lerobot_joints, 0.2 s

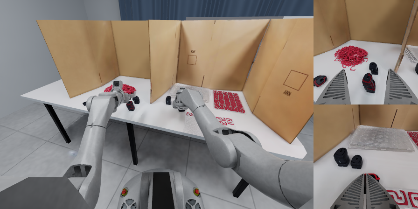R joints -47 7 -9 -62 21 -46 -32, 552 -148 44, 75 -13 -65, -18 -98 0, 3. L joints 67 0 0 -103 0 54 1, 521 238 157, 91 2 -41, 2 -100 -1, 118. Base. Camera -238 26 576, 84 0 -55, 0 -100 0
{"right_j1.pos": -47.1, "right_j2.pos": 7.0, "right_j3.pos": -9.4, "right_j4.pos": -62.3, "right_j5.pos": 20.7, "right_j6.pos": -46.2, "right_j7.pos": -32.1, "right_grip.pos": 2, "left_j1.pos": 66.8, "left_j2.pos": 0.2, "left_j3.pos": -0.3, "left_j4.pos": -103.0, "left_j5.pos": -0.1, "left_j6.pos": 54.4, "left_j7.pos": 0.6, "left_grip.pos": 99, "forward.pos": 0.0, "left.pos": 0.0, "turn_left.pos": 0.0}

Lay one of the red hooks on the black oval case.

{"right_j1.pos": -47.0, "right_j2.pos": 7.0, "right_j3.pos": -9.6, "right_j4.pos": -61.3, "right_j5.pos": 20.7, "right_j6.pos": -45.2, "right_j7.pos": -32.0, "right_grip.pos": 0, "left_j1.pos": 66.8, "left_j2.pos": 0.2, "left_j3.pos": -0.3, "left_j4.pos": -103.0, "left_j5.pos": -0.1, "left_j6.pos": 54.4, "left_j7.pos": 0.6, "left_grip.pos": 99, "forward.pos": -0.2, "left.pos": -0.1, "turn_left.pos": 0.0}
